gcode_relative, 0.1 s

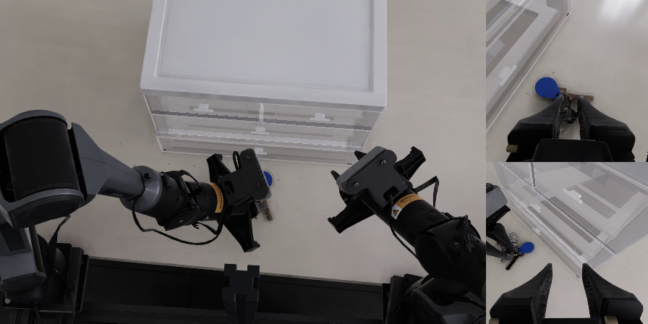R 182 -162 124, 64 47 -61, 68 -71 18, 40. L 144 -25 23, 27 -53 -81, -89 -45 -1, 18. Camera -131 -27 978, 34 3 -94, 9 -100 0

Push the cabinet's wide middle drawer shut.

T2 G91 G1 X-3.4 Y2.9 Z17.7 A-0.3 B0.2 C-0.3 S57.1
